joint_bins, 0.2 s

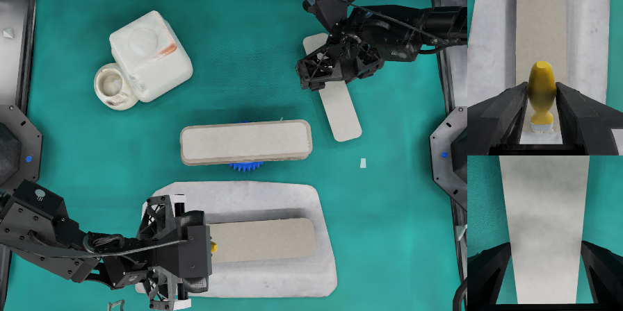R joints -29 10 31 1 50 46, 153 -189 40, -2 -4 -100, 27 -96 3, 55. L joints -30 3 22 34 37 -56, -165 47 167, 4 -61 -79, -100 -7 0, 20. Camera -153 3 811, 20 0 -98, 1 -100 0

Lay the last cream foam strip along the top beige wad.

128 128 128 128 128 128 158 128 128 128 128 128 128 29
